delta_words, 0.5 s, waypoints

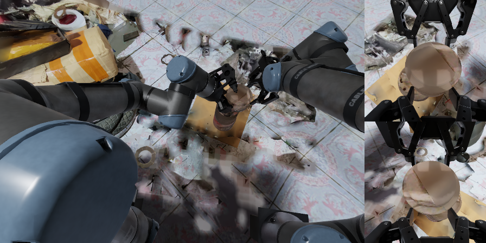R 220 667 376, -55 83 -14, -23 1 97, 66. L 134 662 358, 55 83 13, 24 -1 -97, 66. Camera 1002, -6 92 38, 100 7 0

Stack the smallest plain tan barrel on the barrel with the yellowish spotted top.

R left 15 down 5 away 35 cw 1 tipleft 1 close 1 L left 7 down 5 away 37 cw 1 tipright 1 close 1
